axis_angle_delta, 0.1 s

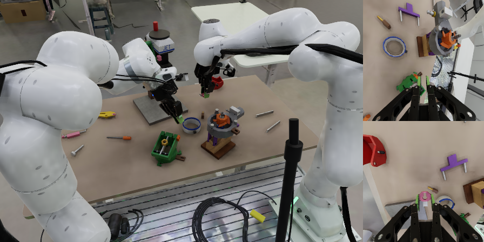R 554 -162 104, 0 0 -100, -100 -7 0, 36. L 351 22 150, -37 -40 -84, -80 -33 51, 18. Camera -397 231 834, 72 -21 -66, -28 -96 0

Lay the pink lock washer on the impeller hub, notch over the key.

right position: -2.7 -0.4 2.4; rotation: -0.01 -0.06 1.00 2.0; gripper: 0.0
left position: 0.2 -0.4 -0.1; rotation: -0.27 0.29 -0.92 1.1; gripper: 1.8
